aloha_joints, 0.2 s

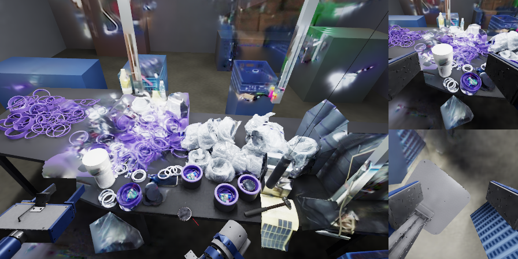R joints -93 99 42 -99 -10 94 6, 279 -29 131, 13 11 -99, 63 -77 0, 86. L joints -44 -88 109 -145 32 34 -21, 449 391 349, 93 -2 -36, -2 -100 0, 86. Torso joints 692. Base. Head 0 41. Camera 115 -3 896, 76 -2 -64, 0 -100 3
[-0.773, -1.536, 1.901, -2.539, 0.557, 0.585, -0.361, 1.00, -1.624, 1.736, 0.737, -1.722, -0.172, 1.635, 0.111, 1.00, 0.692, 0.000, 0.000, 0.000, 0.000, 0.717]

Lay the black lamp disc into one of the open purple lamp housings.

[-0.773, -1.536, 1.901, -2.539, 0.557, 0.585, -0.361, 1.00, -1.624, 1.736, 0.737, -1.723, -0.172, 1.635, 0.111, 1.00, 0.692, 0.010, 0.001, -0.001, 0.000, 0.717]
